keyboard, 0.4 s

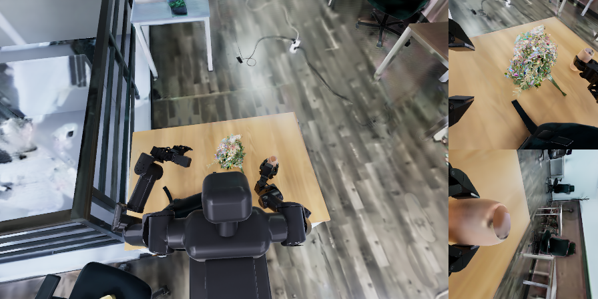R 285 1395 666, 44 27 86, 89 0 -46, 58. L -212 1183 610, 49 79 36, -31 55 -78, 59. Camera 1469, -1 88 48, 100 1 0

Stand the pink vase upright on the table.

R> f8 x41
